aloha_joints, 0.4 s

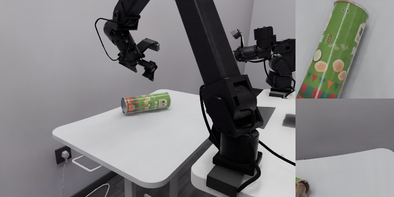R joints 18 3 0 -5 9 11, 240 -258 214, 97 14 -20, 10 -98 -17, 88. L joints -19 117 91 -40 36 77, 413 52 169, 7 -66 -75, -97 14 -21, 88. Camera -77 667 326, 58 -76 -30, -80 -60 0
[-0.329, 2.046, 1.589, -0.698, 0.633, 1.338, 1.00, 0.308, 0.044, -0.006, -0.092, 0.161, 0.197, 1.00]

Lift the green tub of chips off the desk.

[-0.394, 2.467, 2.229, -1.187, 0.657, 1.668, 1.00, 0.308, 0.044, -0.006, -0.092, 0.161, 0.197, 1.00]
